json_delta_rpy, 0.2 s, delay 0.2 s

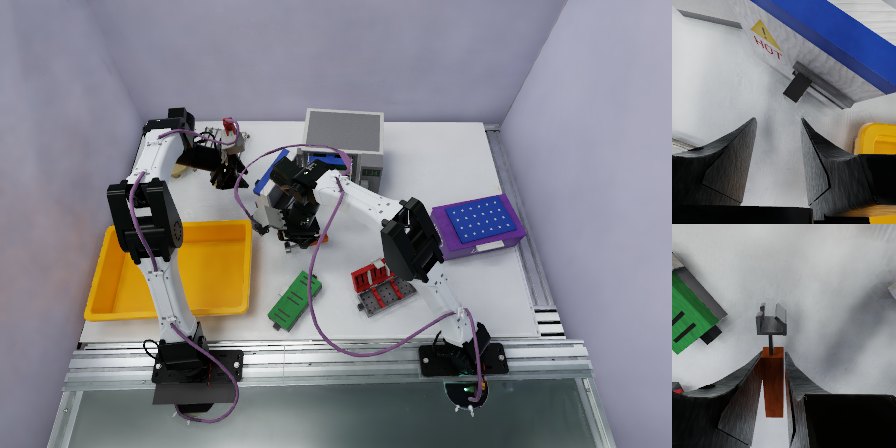R 287 72 61, -21 36 -91, 95 29 -11, 18. L 447 217 130, 12 -84 -53, -99 -13 -1, 41. Camera -168 7 956, 49 -2 -87, -3 -100 1

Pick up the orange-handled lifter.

{"right": {"position": {"x": -4.0, "y": -16.0, "z": 20.4}, "rotation": {"roll": -2.9, "pitch": 6.0, "yaw": -16.5}, "grip": 0.00}, "left": {"position": {"x": -8.4, "y": -4.9, "z": 31.1}, "rotation": {"roll": 6.7, "pitch": -6.5, "yaw": -2.3}, "grip": 0.51}}
